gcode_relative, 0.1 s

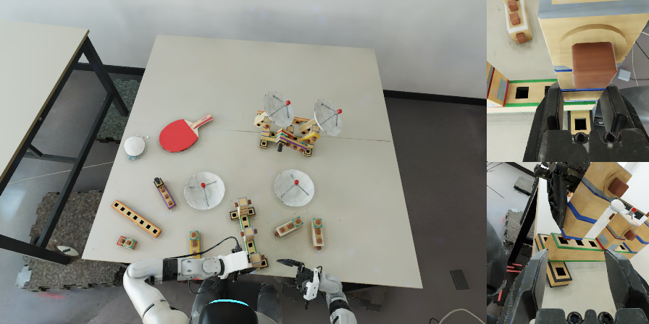R 191 -129 88, 20 98 -5, 86 -15 48, 50. L 207 -47 76, 22 -83 -51, -96 -27 1, 31. Camera 65 -12 1050, 47 2 -88, 6 -100 1

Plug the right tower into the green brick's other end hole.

T1 G91 G1 X0.0 Y0.0 Z0.0 A0.0 B0.0 C0.0 S51.2
T2 G91 G1 X0.0 Y-0.1 Z-1.1 A0.0 B0.0 C0.0 S0.0
